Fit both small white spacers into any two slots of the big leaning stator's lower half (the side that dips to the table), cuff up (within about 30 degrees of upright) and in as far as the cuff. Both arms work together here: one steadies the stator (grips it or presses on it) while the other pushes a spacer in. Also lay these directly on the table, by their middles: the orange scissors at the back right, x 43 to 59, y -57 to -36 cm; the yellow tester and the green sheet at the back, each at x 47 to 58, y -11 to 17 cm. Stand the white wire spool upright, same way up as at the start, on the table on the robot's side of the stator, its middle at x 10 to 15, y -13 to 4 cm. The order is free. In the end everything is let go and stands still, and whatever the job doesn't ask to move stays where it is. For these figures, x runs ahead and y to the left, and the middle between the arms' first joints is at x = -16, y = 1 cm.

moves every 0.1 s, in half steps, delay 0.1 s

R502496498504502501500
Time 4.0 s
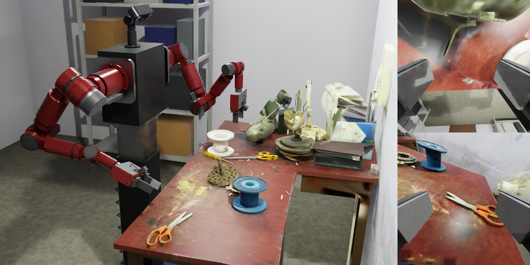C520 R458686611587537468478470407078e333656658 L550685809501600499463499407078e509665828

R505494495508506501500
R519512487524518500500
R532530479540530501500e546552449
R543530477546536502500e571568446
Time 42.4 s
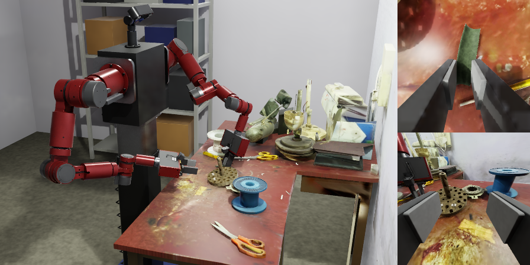C520 R495690667598519511510506401057e371673619 L529713723467593482452499588017e515637790

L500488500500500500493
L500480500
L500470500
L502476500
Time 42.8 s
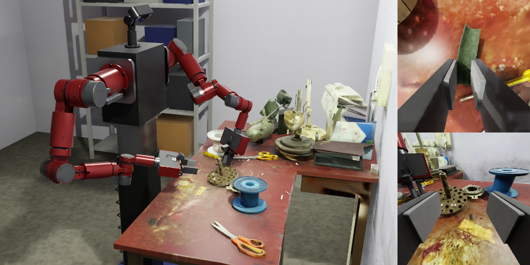C520 R495690667598519511510506401057e371673619 L529708723467593483452499588017e515637791

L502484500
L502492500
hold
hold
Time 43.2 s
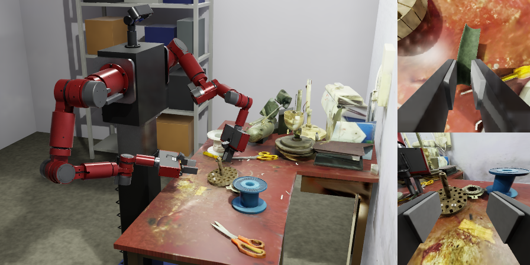C520 R495690667598519511510506401057e371673619 L530706723467593482451500587016e517638793

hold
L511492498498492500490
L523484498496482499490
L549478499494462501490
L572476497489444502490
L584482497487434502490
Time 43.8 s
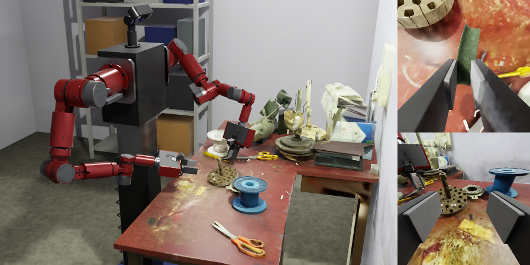C520 R495690667598519511510506401057e371673619 L540701722474591469429503570016e518641798

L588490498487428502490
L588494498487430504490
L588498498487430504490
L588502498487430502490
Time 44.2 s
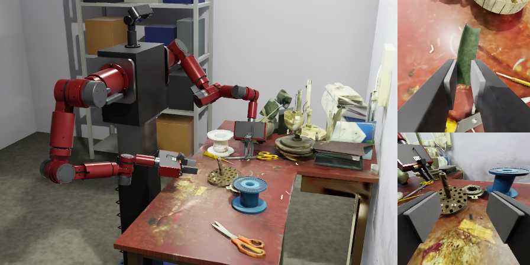C520 R495690667598519511510506401057e371673619 L562699720499586449401507513016e517647804

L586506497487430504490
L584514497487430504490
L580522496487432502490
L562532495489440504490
